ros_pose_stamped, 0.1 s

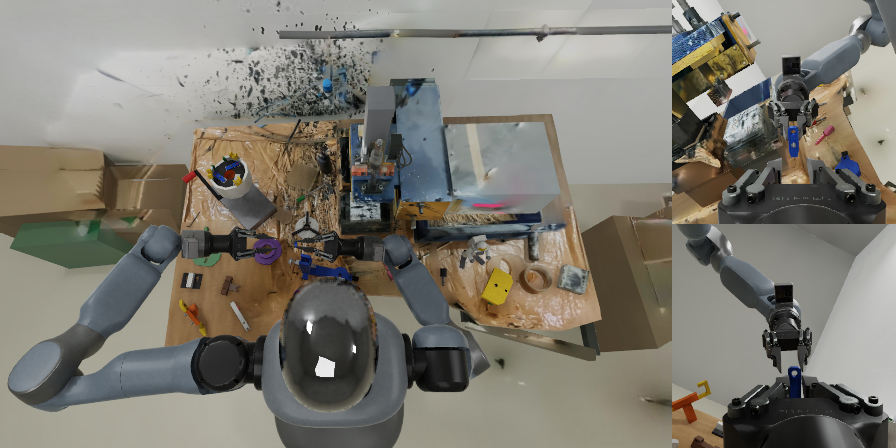R 322 107 246, 3 99 16, 90 -10 43, 14. L 323 171 256, 12 -91 -39, -88 8 -46, 28. Camera -16 -15 1283, 36 1 -93, -1 -100 -1
right_pose: {position: {x: 0.3217, y: 0.1071, z: 0.2463}, orientation: {x: -0.352, y: -0.543, z: -0.651, w: 0.397}}
right_gripper: {position: 0.0138}
left_pose: {position: {x: 0.3229, y: 0.1714, z: 0.2556}, orientation: {x: 0.464, y: -0.694, z: 0.495, w: 0.243}}
left_gripper: {position: 0.0277}

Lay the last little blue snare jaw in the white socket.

right_pose: {position: {x: 0.3217, y: 0.1071, z: 0.2462}, orientation: {x: -0.352, y: -0.542, z: -0.651, w: 0.397}}
right_gripper: {position: 0.0000}
left_pose: {position: {x: 0.3227, y: 0.1686, z: 0.2524}, orientation: {x: 0.464, y: -0.694, z: 0.492, w: 0.250}}
left_gripper: {position: 0.0276}
